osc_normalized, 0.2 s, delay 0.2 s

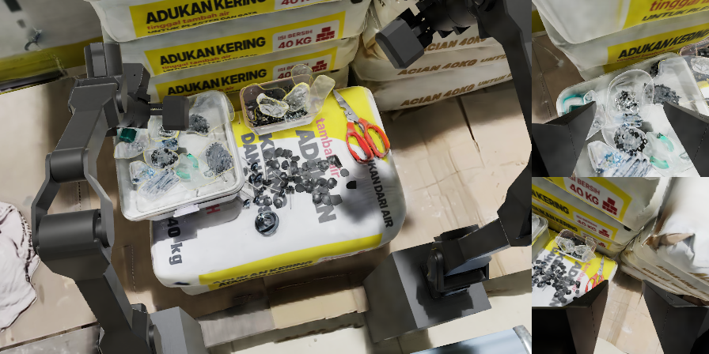R 350 -271 379, 52 0 -85, 37 -90 23, 39. L 430 170 124, 34 -31 -89, -35 -92 18, 80. Camera -86 79 1025, 35 -9 -93, -25 -97 0

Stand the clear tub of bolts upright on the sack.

[0.000, 0.000, 0.000, 0.000, 0.000, 0.000, 0.06, 0.011, -0.007, -0.049, -0.014, -0.021, -0.001, -0.85]
